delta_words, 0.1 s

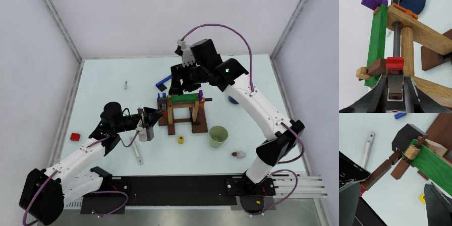R 8 656 483, -66 64 38, 71 38 60, 57. L -52 730 421, 97 9 23, 7 80 -59, 14. Camera 961, -2 87 50, 100 3 0

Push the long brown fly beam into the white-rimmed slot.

R open 1 L left 2 down 13 away 13 tipnear 1 ccw 1 close 14
